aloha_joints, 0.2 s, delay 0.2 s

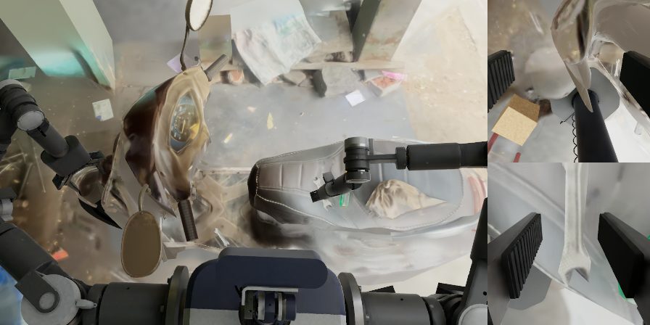R joints 12 71 -17 -109 83 71 73, 384 -203 463, 22 5 -97, 32 -95 2, 43. L joints 3 35 -34 -101 85 -121 93, 345 482 625, 0 0 -100, 65 -76 0, 74. Camera -47 34 1623, 42 2 -91, 4 -100 0
[0.045, 0.610, -0.593, -1.756, 1.489, -2.115, 1.621, 1.00, 0.203, 1.238, -0.298, -1.902, 1.453, 1.245, 1.269, 0.57]

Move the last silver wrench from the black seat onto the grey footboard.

[0.045, 0.610, -0.593, -1.756, 1.489, -2.115, 1.621, 1.00, 0.228, 1.247, -0.343, -1.896, 1.465, 1.202, 1.267, 0.59]
